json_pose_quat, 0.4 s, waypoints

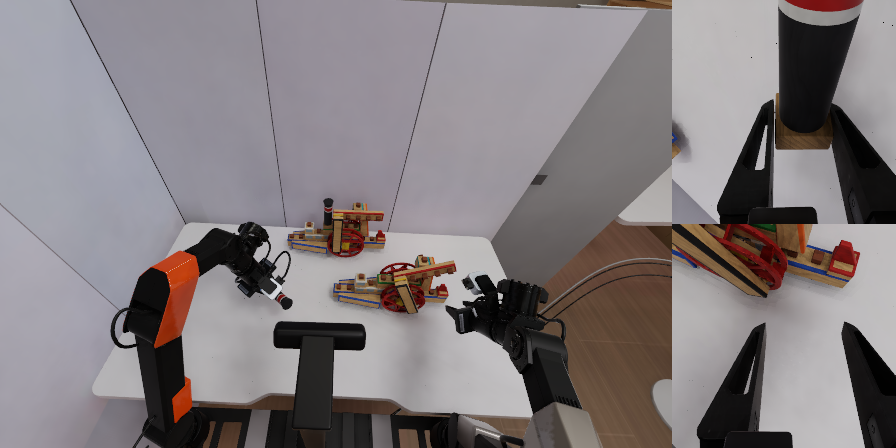R 240 -326 183, 68 19 -71, 27 -96 1, 46. L 326 166 87, 12 -31 -94, -76 59 -29, 31. Camera -100 -13 808, 70 -1 -72, 3 -100 4
{"right": {"position": [0.240, -0.326, 0.183], "rotation": [0.048, -0.915, -0.128, -0.380], "gripper": 0.046}, "left": {"position": [0.326, 0.166, 0.087], "rotation": [0.012, 0.422, -0.891, 0.168], "gripper": 0.031}}

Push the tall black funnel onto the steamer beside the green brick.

{"right": {"position": [0.235, -0.254, 0.181], "rotation": [0.070, -0.873, -0.237, -0.421], "gripper": 0.055}, "left": {"position": [0.291, 0.098, 0.110], "rotation": [0.110, 0.461, -0.852, 0.220], "gripper": 0.000}}
